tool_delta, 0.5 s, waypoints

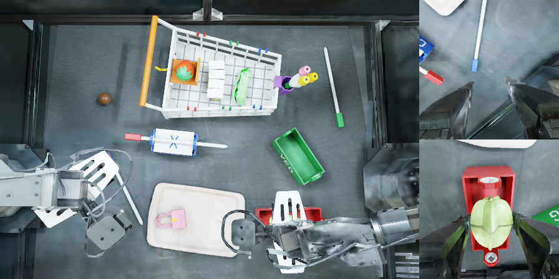R 164 774 -82, -1 100 0, -1 0 100, 48. L -221 695 5, -2 100 1, -75 -1 -66, 40. Camera 862, 1 99 14, 100 -1 0

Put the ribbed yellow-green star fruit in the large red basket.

R493501531499496499492 L504499497502500625499
